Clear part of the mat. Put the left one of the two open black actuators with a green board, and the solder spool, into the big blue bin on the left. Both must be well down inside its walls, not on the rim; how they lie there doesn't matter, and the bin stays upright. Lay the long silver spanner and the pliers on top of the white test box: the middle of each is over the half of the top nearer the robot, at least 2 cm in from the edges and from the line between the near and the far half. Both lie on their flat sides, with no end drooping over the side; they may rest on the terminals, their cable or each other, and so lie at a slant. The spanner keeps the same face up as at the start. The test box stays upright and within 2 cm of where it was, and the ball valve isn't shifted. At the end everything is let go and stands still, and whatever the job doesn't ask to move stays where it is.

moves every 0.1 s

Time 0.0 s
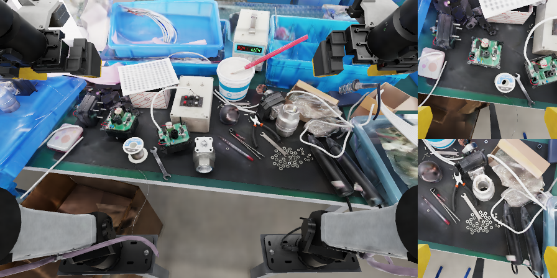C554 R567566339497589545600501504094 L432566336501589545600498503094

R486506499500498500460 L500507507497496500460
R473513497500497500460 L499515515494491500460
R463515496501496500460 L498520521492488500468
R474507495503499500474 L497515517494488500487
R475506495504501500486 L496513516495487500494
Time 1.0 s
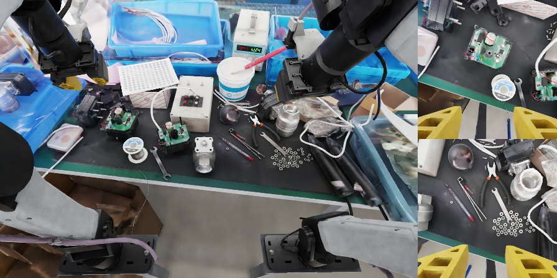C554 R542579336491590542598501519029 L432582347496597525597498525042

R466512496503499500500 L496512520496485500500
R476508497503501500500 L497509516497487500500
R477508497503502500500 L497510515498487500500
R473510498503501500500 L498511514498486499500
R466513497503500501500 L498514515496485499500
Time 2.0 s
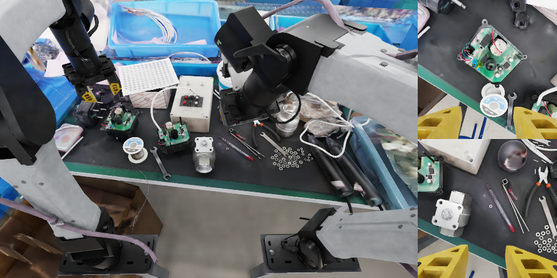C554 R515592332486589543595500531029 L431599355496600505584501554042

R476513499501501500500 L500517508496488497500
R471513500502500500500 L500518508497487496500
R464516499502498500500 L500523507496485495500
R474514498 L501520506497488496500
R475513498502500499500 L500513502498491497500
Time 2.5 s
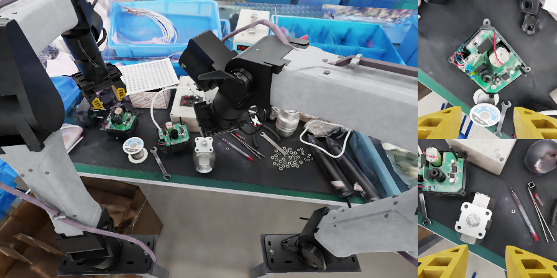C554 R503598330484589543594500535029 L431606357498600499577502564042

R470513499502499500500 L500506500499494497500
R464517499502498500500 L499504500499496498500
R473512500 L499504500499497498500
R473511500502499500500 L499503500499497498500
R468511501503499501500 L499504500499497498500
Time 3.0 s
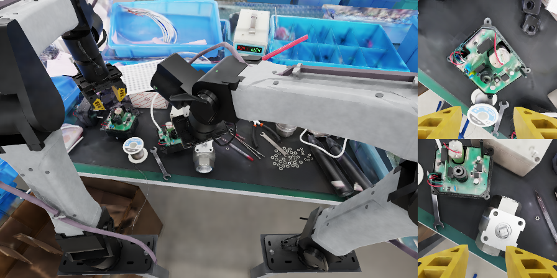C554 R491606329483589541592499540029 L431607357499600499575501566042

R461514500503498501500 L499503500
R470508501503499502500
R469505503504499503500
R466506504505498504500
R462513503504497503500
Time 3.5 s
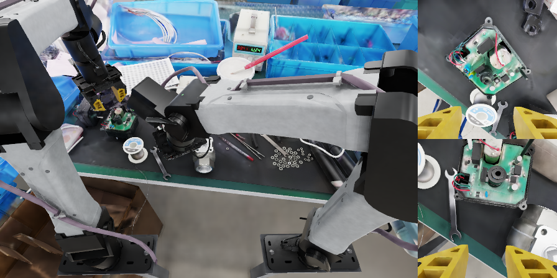C554 R480614327481589541589499545029 L431607357500600498574501567042

R470510502503498502500
R474507503504499502500
R475503504504499504500
R476503504504499504500
R479503504503499503500
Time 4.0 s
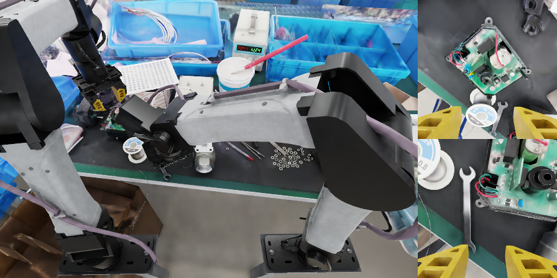C554 R472623326480589540587498549029 L431607357500600498574501567042

R482501504503499503500
R483499504503499503500
R483498503503499503500
R484498502503499502500
R484499502503499502500
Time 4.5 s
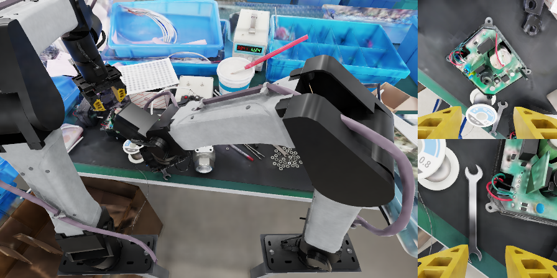C554 R470627326479590540587498550029 L431607357500600498574501567042

R483497504503499503500
R484495505504499503500
R486492505504500503500
R487491504503500503500
R488490504503500503500
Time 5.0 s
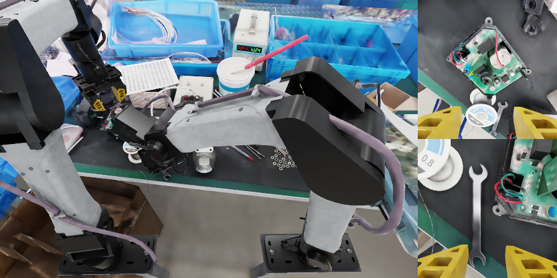C554 R469628326479589540586498551029 L431607357500600498574501567042

R488490505503500503500
R488491504503500503500
R491492503503500502500
R495496502
R498498502
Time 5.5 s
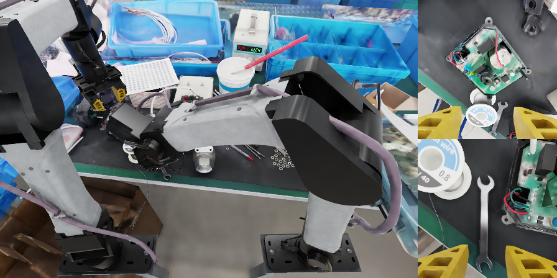C554 R466626326477588542586499551029 L431607357500600498574501567042

hold
hold
hold
R500510497 L500509499
R500520495 L499519498
R504530491 L499525496
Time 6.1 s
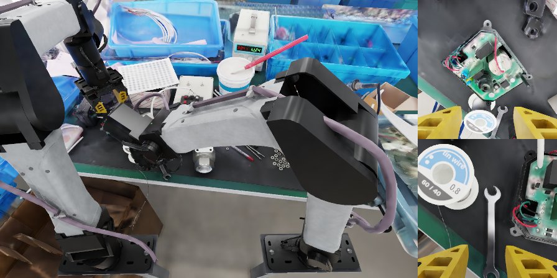C554 R462627327473586544586501551029 L431611357500600499574501567042

R511536489497500496500 L499522495
R513532490497501495500 L500514496
R512526492498501496500 L500511497
R511522493498501497500 L500510498
R512521494498500496500 L500509498
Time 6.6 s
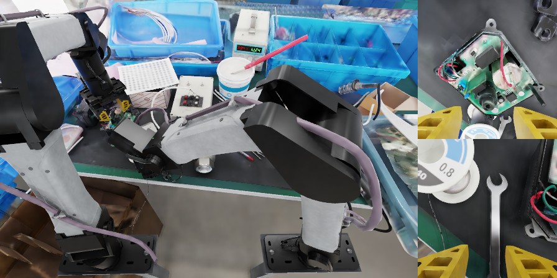C554 R463634326473586544586501551029 L431618356500600498574501568042

R512521494498500496500 L500509498
R512520494498500496500 L500509498
R512519494498500496500 L500507498
R512519494498500496500 L501507498
R512519494498500496500 L500508499
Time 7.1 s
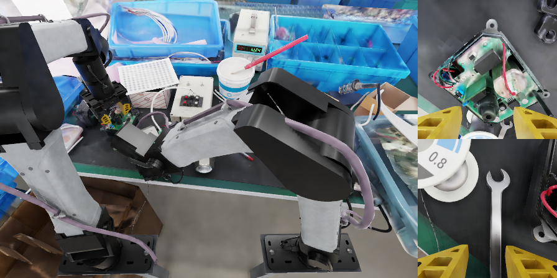C554 R462637326473586544586501551029 L431621356500600499574501568042

R513518494498500496500 L500508498
R513516494498500496500 L501506498
R512513494498500496500 L501504498
R512512495498500496500 L500503499
R512511495498500496500 L500503499
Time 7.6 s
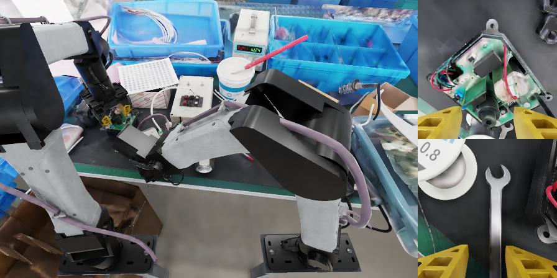C554 R463639326474586544586500551029 L431622356500600499574501568042

R512511494498500496500 L500503499
R509509496498500497500 L500502499
R506506497
R504504498
R504504498
R504504498
R504504498
R504504498
R504504498
R504504498
R504504498
R504504498
R504504498
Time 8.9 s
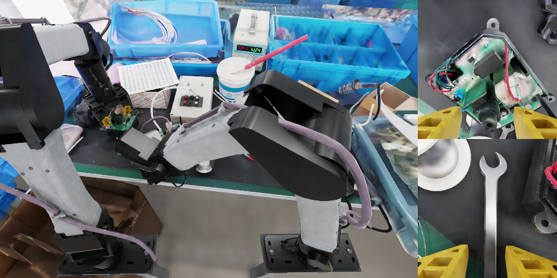C554 R465640325475587543586499551029 L431622356500600498574501568042

R504504498499500498471 L500500500500500500460
R504504498499500498471 L500500500500500500460
R504504498499500498488 L500500500500500500480
R503503499499500499488 L500500500500500500480
R503503499499500499488 L500500500500500500480
R503503499
R503503499
R503503499
R502503499
R500493500 L500490501
R498483501 L499479502
R496465502 L489462502
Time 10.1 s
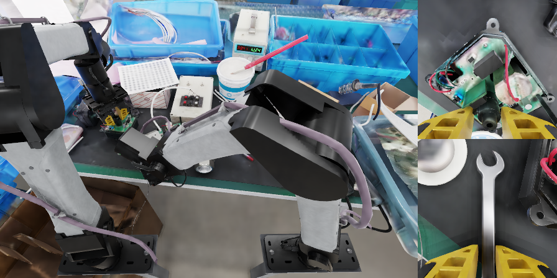C554 R467640324479589541586496551013 L431621354501600494574503567022

R491448504 L478446505505500502490
R485426509502500507490 L467434508509500503490
R476429513505500512490 L476450508509501503490
R470437515507500516490 L487466508509502503490
R475429515507500515490 L483460503507503503490
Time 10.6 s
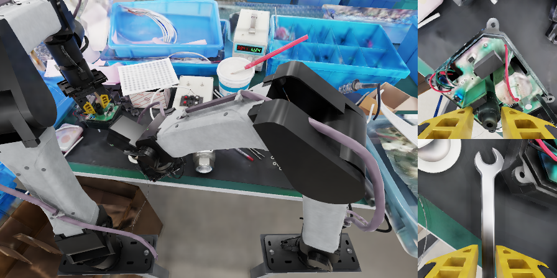C554 R470632322487592536585491552013 L422608353502600494573503569022

R483429518506497513490 L475451499509503504490
R480432521508497515490 L476457504510502504490
R483435525508495515490 L475461502511502505490
R490442524506492512490 L475457498511503506490
R490449521506493511490 L479460500511502506490
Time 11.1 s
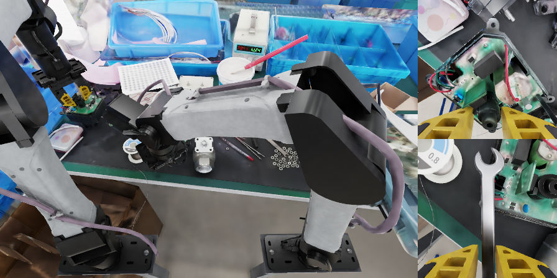C554 R470623325484592536583493555013 L414600352501600498573501568022

R490450523506490512490 L473460497512502507490
R491452524506486512490 L469460494512502508490
R495453528506483512490 L461456492514502509490
R492455523507486512490 L471458494513502509490
R493459522507485512490 L471462493510503508490
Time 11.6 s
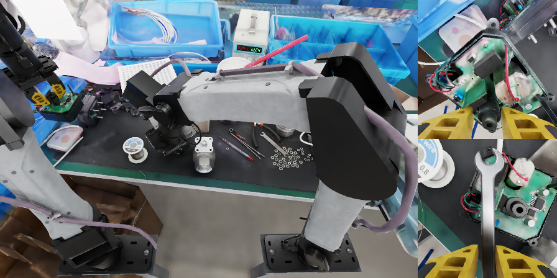C554 R474618332477592531575496566013 L400595349497600504572499569022

R496463523506483511490 L468465493509503508490
R502465528506481510490 L460468492508503508490
R499466522506485510490 L470475493506503507490
R498466521507484510490 L470481495505504507490
R498466522507482510490 L466485495505504507490
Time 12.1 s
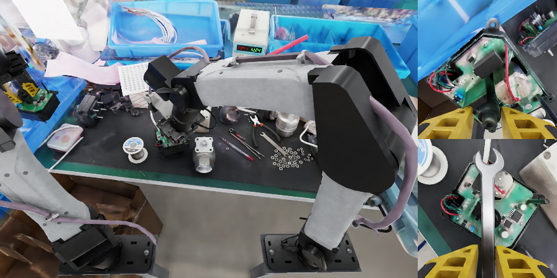C554 R477618338472592526565499576013 L389590345493599508573499568022

R502466527507481510490 L458485494506503508490
R498466523507484510490 L467484497506502507490
R496466523507483510490 L468485497505503507490
R496466525507482510490 L465486498504503507490
R499466532508480510490 L457487496504503507490
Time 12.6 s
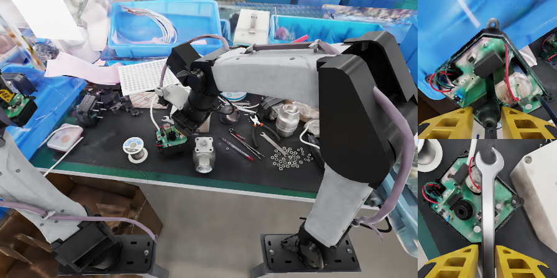C554 R484617345465592518550503586013 L373591341489599510574501568022

R495469528508484509490 L467487497504502506490
R496472526507483509490 L470492497502503505490
R497471527507482509490 L470497497501503504490
R501471534508481509490 L464502495500502503490
R497471529509485509490 L473499495501501503490
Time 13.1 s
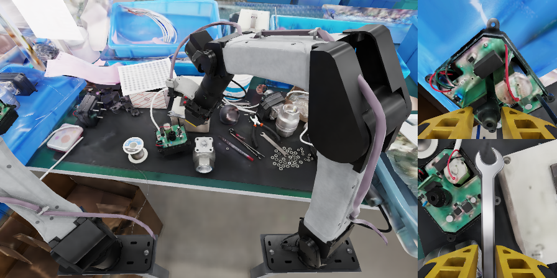C554 R489616352461592509535506594013 L359596337490599508574502567022

R496472528509483509490 L476504496501502502490
R498471528508482509490 L477506499501502502490
R502472535508481509490 L472513500501502502490
R499473531509485509490 L477508500502502502490
R498476529510484509490 L479509500501502502490
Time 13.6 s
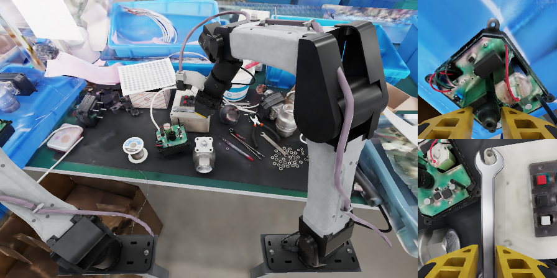C554 R493616358459591500519509598013 L351607334495600503574502567022

R498479527509484509490 L480508502502502502490
R500481529509484509490 L479510503502501502490
R499481527510487509490 L482507502
R495478522510491509490 L487504503502501501490
R491475517510494508490 L491500506502501502490
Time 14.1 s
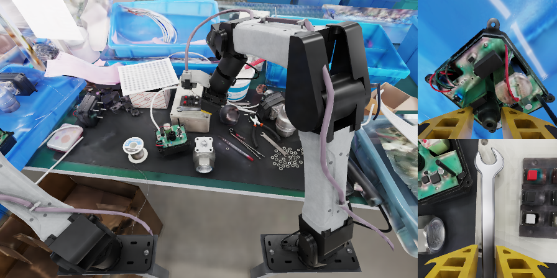C554 R495618363457590494505509600013 L346617332498600500575501566022

R491474516509496508490 L493498507502501502490
R492475515508497507490 L495497506502501501490
R492475515508498507490 L494494506502500502490
R492476516508499507490 L495493506502500502490
R493480513506499506490 L495495506
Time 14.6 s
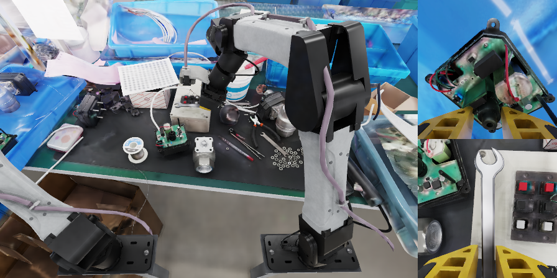C554 R494615364454589496502505600013 L346620332501600499575500566022

R496486509505500504490 L496497506501500501490
R497491506503500503490 L496500505501500500490
R499495502 L496501505501500500490
R500496501 L497501505
R500497501 L497501505
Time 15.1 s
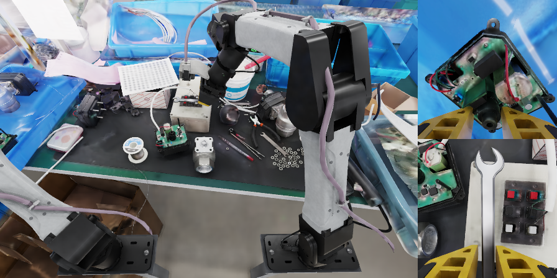C554 R493613366451587498502503600013 L346620333501600498575500566022

R500497501 L497500505
R500497501 L497500505
R500497501 L497500505
R500497500 L497500504
R500498500 L498500504
R500498500 L498500503
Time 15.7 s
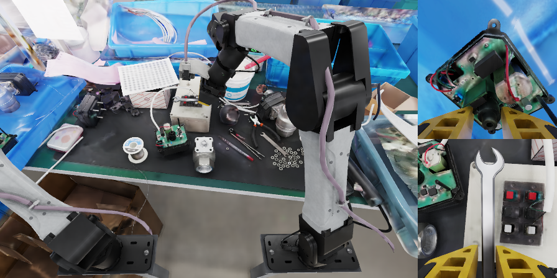C554 R493612366451587499502503600013 L345620333501600498575500566022

L499500503
L499500503
L499500502
L499500502
L500500502
L499500502
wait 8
R502508500 L501500501500500499514
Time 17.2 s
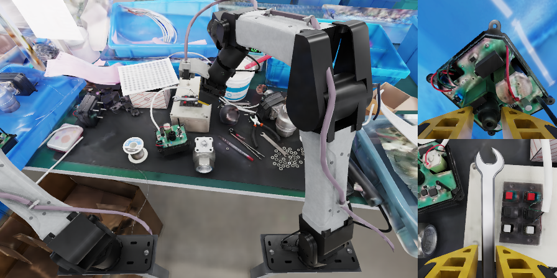C554 R493612366451587499502502600013 L345620333501600499575500566022

R504516500 L501500501500500499511
R506524498 L502501499499500499509
R509531494496500498490 L505497494
R508528494496500498490 L503489494499500502500
R506525494496499498490 L501484495501500505500
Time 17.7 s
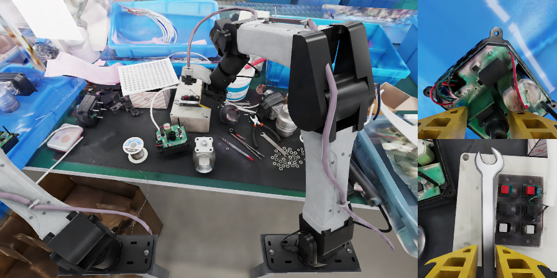C554 R494617368450586502503499600013 L344623335501600501575498566032

R504523494497499498490 L502472496502500506500
R504523494497499498490 L502456496503500508500
R504521493496499498490 L517458497502497505500
R504518494496500498490 L531462497501494503500
R504516494496500498490 L541470496499492501500
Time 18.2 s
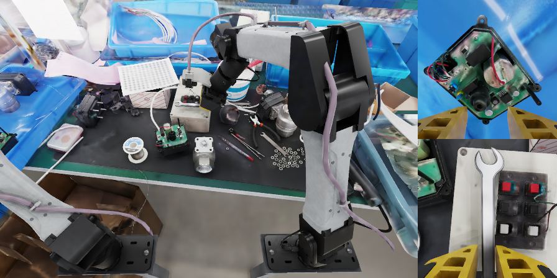C554 R494619368449586502502498600013 L349616334500600502573499568032

R504516493496500498490 L545479499501491502500
R504515494496500498490 L546486499502490503500
R504515494496500498490 L548488495502489504500
R503512496496500498490 L548487495502488504500
R503510497497500499490 L548488495503488505500
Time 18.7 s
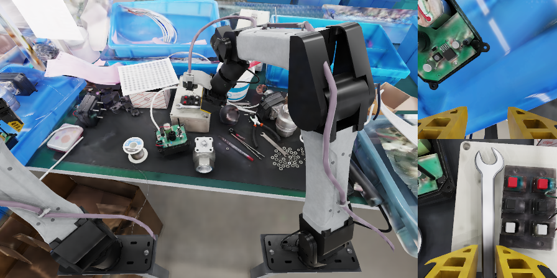C554 R494621367450587501502500600013 L365615336497600504568499573032

R502509498 L546489495503487505500
R502509497 L546491493502487505500
R500507498 L546492493502487506500
R500506499 L545493492501487506500
R500504499 L544493491501486507500
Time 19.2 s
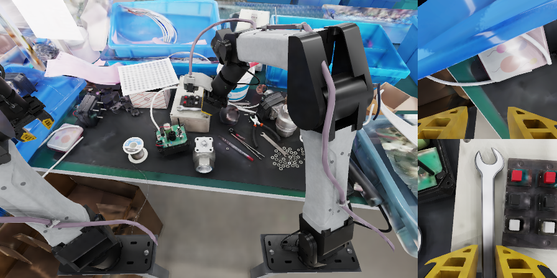C554 R495623367451587500502501600013 L387615338493599509559497580032

L541494491501486508500
L540495490501485508500
L539496490501485508500
L538497489501485508500
L538497489501484508500
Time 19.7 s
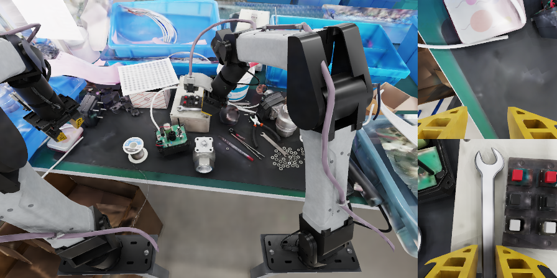C554 R495623367451587500502502600013 L405615338488599510551498586032

L537497489502484509500
L536497490502484509500
L534497490502484510500
L533498490502483510500
L533499489502483510500
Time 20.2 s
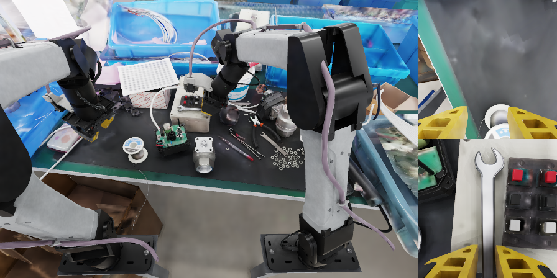C554 R495623367451587500502502600013 L426616339480598510541499591032

L529498489502483510500
L516497489502485509500
L511497490502487508500
L509498491502489508500
L510499492501491508500
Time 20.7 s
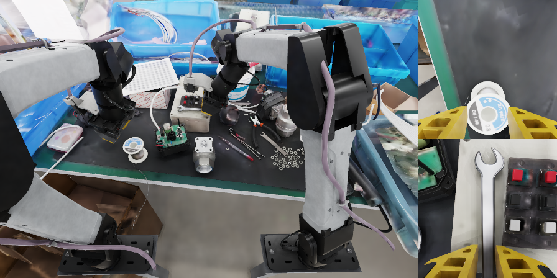C554 R495623367451587500502502600013 L438616338476597509531499595032

L507499492501491508500
L503499493500492508500
L501498495501493507500
L500497497501495507500
L500496498501495507500
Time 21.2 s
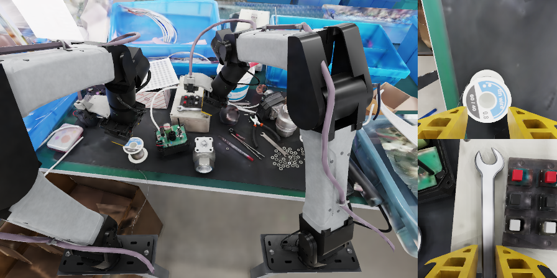C554 R495623367450587500502502600013 L443617337473596506525501597032

L501495498501496507500
L501494500502496506500
L498492501503497506500
L495492501503497506500
L493493501502498506500
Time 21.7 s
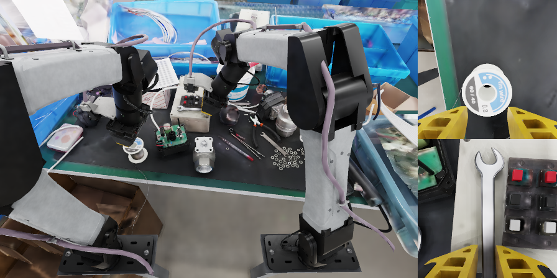C554 R495623367450587500502502600013 L445618336471596506522501598032

L493493501502499505500
L493493500502499505500
L493493500502499505500
L494493501502500504500
L496494501502500503500
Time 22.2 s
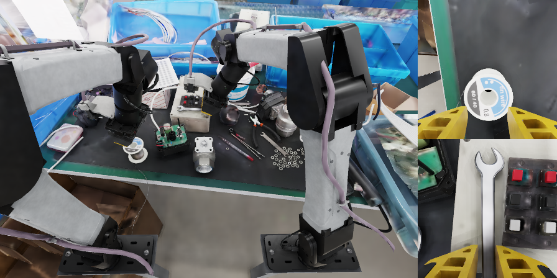C554 R495623367450587500502502600013 L444617336468595506521501598032

L498495501
L499497500
L500497500
L501498500
L501498500
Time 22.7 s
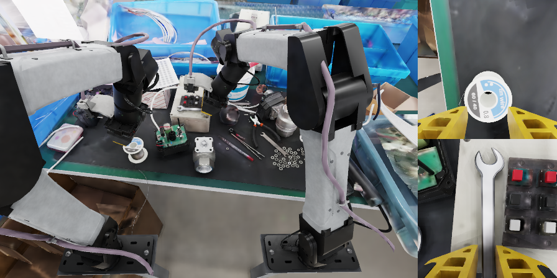C554 R495623367450587500502502600013 L443617336466594506521501598032

hold
hold
hold
hold
hold
R500500500500500500515 L500500500500500500540
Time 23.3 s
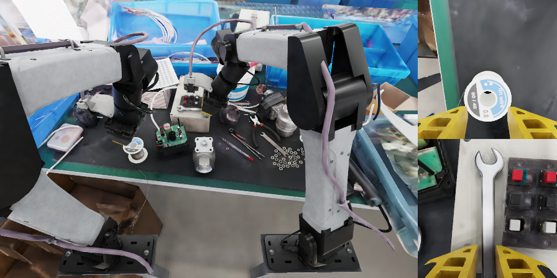C554 R495623366450587499502502600014 L443616336467594507521500598043

R500500500500500500515 L500500500500500500540
R500500501500500499511 L500500500500500500521
R500501505
R500501505
R500501505
R500501504
R500501504
R500500504 L501509499
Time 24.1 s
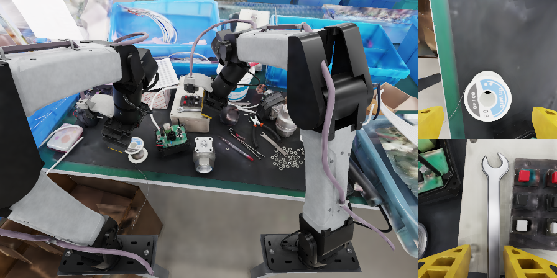C554 R495623365450586498502504600026 L443616337467594507521500598073

R501500504 L501518499
R501497504 L500526497
R501494504 L498532491496500501500
R500489504 L498532489495500501500
R499485503 L498532490494500501500
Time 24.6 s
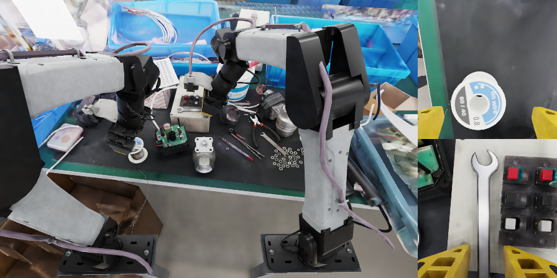C554 R495623368452588500503502600026 L444621338468594512521495598073

R498472500 L498530490493500501500
R496459498 L497530489493500501500
R495450499501508504500 L497528489494500501500
R496449499502515504500 L497528488494500501500
R506456491500522502500 L497524488493500501500
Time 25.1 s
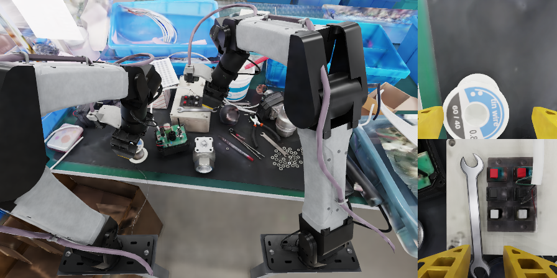C554 R497617370456590501509503600026 L444626339468594512521495598073

R514453487502525503500 L497520488493500501500
R523459482502526503500 L497519488493500501500
R530471479499526502500 L497519488493500501500
R534480478497527502500 L497519488493500501500
R539484481498528502500 L497519488493500501500
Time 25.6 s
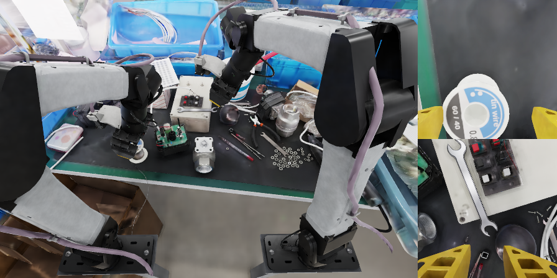C554 R507610366463591517542500591026 L444627339468594512521495598073

R539483481499528502500 L497519488493500501500
R538481481499528502500 L497519488493500501500
R536483481499527502500 L497519488493500501500
R535486483499527502500 L497519488493500501500
R532491483499527502500 L497519488493500501500
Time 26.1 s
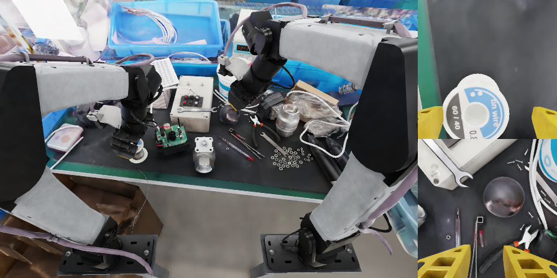C554 R522609361475593526570499572026 L444627339468594512521495598073

R530494484500528503500 L497519488493500501500
R527498484500528503500 L497520488493500501500
R525501484499528503500 L497519488493500501500
R521505485499528503500 L497519488493500501500
R519508487499528503500 L497519488493500501500
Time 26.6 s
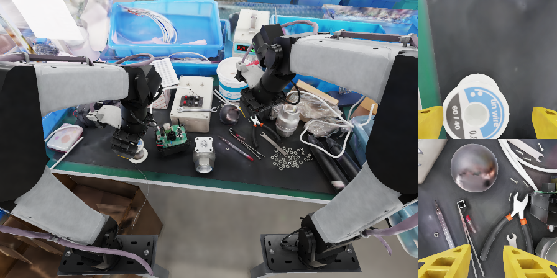C554 R531615358486594531589498545026 L444627339468594512521495598073

R516510488499528503500 L497519488493500501500
R513509489499525503500 L497519488493500501500
R510506490500521503500 L497519488493500501500
R506505491500517503500 L497519488493500501500
R503504492500514503500 L497519488493500501500
